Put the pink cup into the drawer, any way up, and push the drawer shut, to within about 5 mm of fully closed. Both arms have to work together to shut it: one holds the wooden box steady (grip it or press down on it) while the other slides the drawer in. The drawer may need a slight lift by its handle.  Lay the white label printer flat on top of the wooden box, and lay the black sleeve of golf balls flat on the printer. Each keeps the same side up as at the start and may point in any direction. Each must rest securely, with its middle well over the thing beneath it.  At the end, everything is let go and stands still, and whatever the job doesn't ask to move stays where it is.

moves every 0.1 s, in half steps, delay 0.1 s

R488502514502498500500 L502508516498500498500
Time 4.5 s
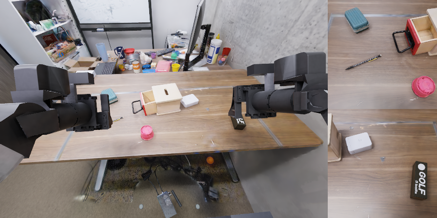C546 R565583323497569572600499505073 L441583314496568573600499506073

R477502529502494502500 L504516532
R454508554502488502492 L510534561491500495492
R439520574502484502492 L514556579485498492492
R419530595500478502488 L521576602480498488491
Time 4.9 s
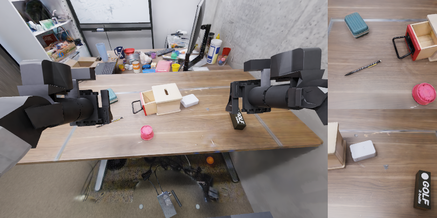C546 R563581328495566575600499507068 L440582319496567574600499506068

R410534604500476502494 L526582614480498486495
R401532613502474504486 L530582623480498484488
R397534612502472504500 L534584625480498484495
R397534612502472504487 L536584625482500482489
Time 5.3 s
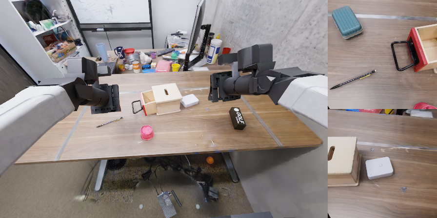C546 R549583346485561577598500518052 L442593338498573568600495508054

R397536612504470501500 L537584620480500482500
R395536612504470501486 L534582598480500482491
R395538612504468501495 L531578583482500484500
R398542605504468501487 L531578569484500486500
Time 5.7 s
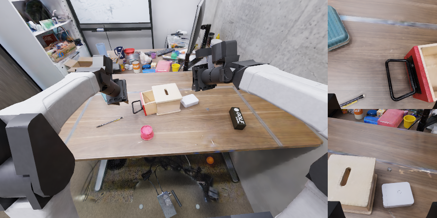C546 R531585368472556578594501533031 L445605361503579562599488511038

R403546599504468501500 L528580565484502488500
R421558576502472500492 L528578547485502490500
R436568556500474498500 L526574529485502492500
R454582534498478498500 L521558509487502494500
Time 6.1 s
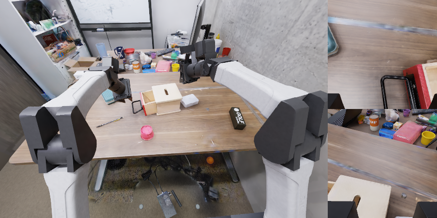C546 R518588385461550577589501545021 L447612372506581559598485512037

R463590525500480498500 L518542502491502495500
R471598512498480498500 L518534496491502495500
R480614500494482497500 L516534496491502495500
R485636492485484494500 L516534496491502495500
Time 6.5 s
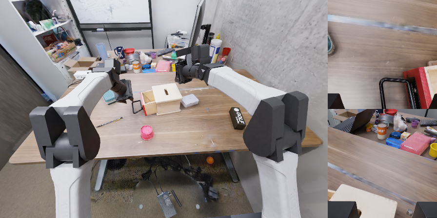C546 R513590391453542578585498552020 L448614374506581558598484512037

R491644489483486492500 L515536494490502497500
R495624489483488492500 L513536492490502497500
R498604486483492492500 L509530495492502499500
R498586486485494494500 L504514498
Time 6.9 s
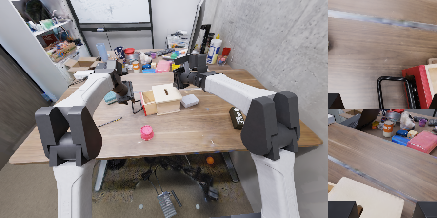C546 R511598392449543575582498557020 L449617373508583555598483512037

R500578486485496494500
R500580486483496494500 L498496500
R502580486483496494500 L498496500
R502572488485498496500 L498496500
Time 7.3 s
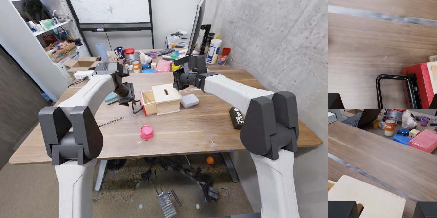C546 R511599392449543574582498558020 L450619373508584554598483512037

R501554490490498497500 L498496500
R501528494494500499500 L498496500
R501528494494500497500 L498496500
R501528494494500497500 L498496500
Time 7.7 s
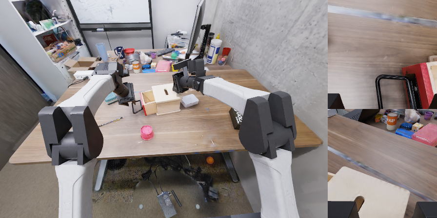C546 R511605391448546572581499559020 L450619373508584554598483512037

R503528496494500497500
R503528496494500497500 L498496500
R503526496494500497500
R501526496494500497500
R501526496494500499500
R503524496494500499500
R503526496494500499500
R501526494494500499500
R499526494494500499500
R501526494494500497500
R503526496494502497500
R505526495494502497500
R505526495494502497500 L500508504
R505526495494502497500 L501520508
R505526495494502497500 L500538512
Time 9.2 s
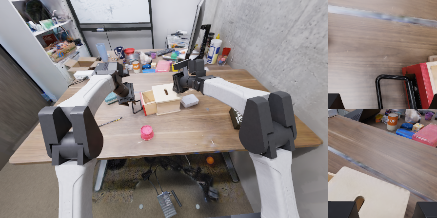C546 R511605391448545572581499559020 L450619373508584554598483512037

R505526495494502497500 L500556514
R505526495494502497500 L501572508
R505524495494502497500 L502588500490500499500
R505526495494502497500 L503584490486500500500
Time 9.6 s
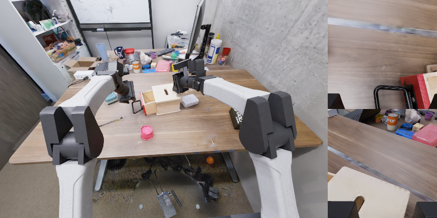C546 R511605391448545572581499559020 L450618377508580560598482511037

R505526495494502497500 L502574484486500500500
R505524495494502497500 L502562484488500500500
R505526495494502497500 L502556484488500500500
R505526495494502497500 L502554484488500500500
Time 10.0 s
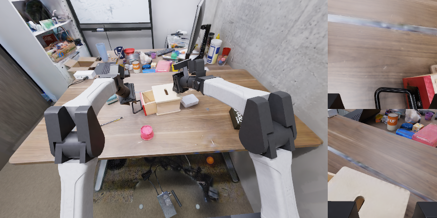C546 R511605391448545572581499559020 L450622378508580559598482511037

R505526495494502497500 L502552484488500500500
R505526495494502497500 L502546486490500499500
R505526495494502497500 L503534490492500499500
R505526495494502497500 L501516496
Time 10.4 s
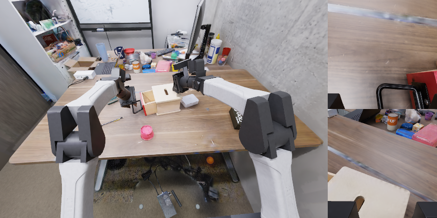C546 R511605391448545572581499559020 L450627376508583555598483511037

R505524495494502497500
R505526495494502497500 L502494502
R505524495494502497500 L502494502
R505524495494502497500 L502494502
R505526495494502497500 L502494502
R506526497494502497500 L500494502
R505526495494502497500 L500494502
R505524495494502497500 L502494502
R505526495494502497500 L502494502
R505526495494502497500 L500494502
R505526495494502497500 L500496502502500500463
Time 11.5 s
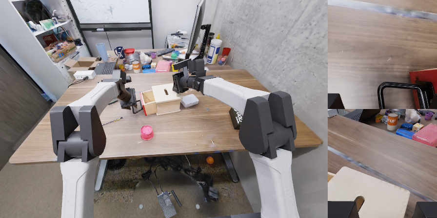C546 R511605391448545572581499559020 L450629375508584554598483512037

R505526495494502497500 L500494502502500500463
R505526495494502497500 L500496502502500500477
R505526495494502497500 L502496500502502500492
R505526495494502497500 L502496500502502500492
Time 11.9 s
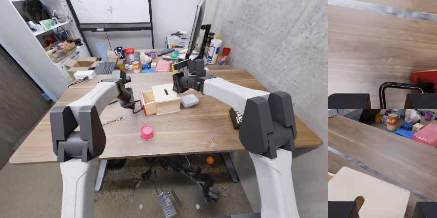C546 R511605391448545572581499559020 L450629376508583554598482513008

R503526496494502497500 L504496498500502500492
R505526495494502497500 L500484496
R505526495494502497500 L498472496
R505524495494502497500 L490464497
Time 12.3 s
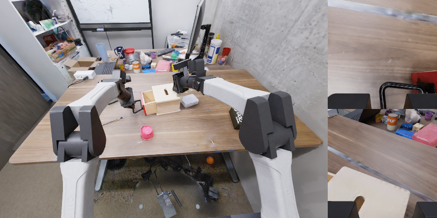C546 R511605391448545572581499559020 L450629376508583555598482513008

R505526495494502497500 L480456502
R506526497494502497500 L471466508
R506526497494502497500 L465480508506504499492
R506524497494502497500 L463498507504504501492
